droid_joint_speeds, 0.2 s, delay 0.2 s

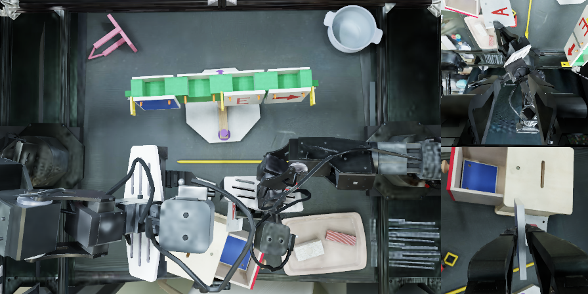R joints -2 -2 13 40 59 -100, -109 -42 224, -55 36 -75, 20 93 30, 7. L joints -11 -1 -26 6 79 -11, -57 29 414, -2 -61 -79, 100 0 -3, 35. Camera 4 -9 862, 4 1 -100, 0 -100 -1

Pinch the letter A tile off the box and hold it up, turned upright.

[0.16, -0.20, 0.03, -0.53, -0.22, -0.56, 1.00, 0.00, 0.00, 0.01, 0.00, -0.01, 0.00, 0.44]
